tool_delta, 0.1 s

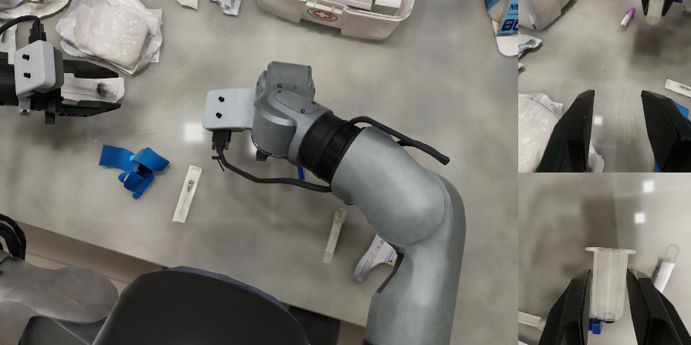R 4 654 96, -9 98 -15, 15 16 98, 23. L -204 603 153, 87 48 5, 8 -4 -100, 35. Camera 714, -2 100 8, 100 2 0

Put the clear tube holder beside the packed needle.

R514468504512499448477 L500500500500500500501
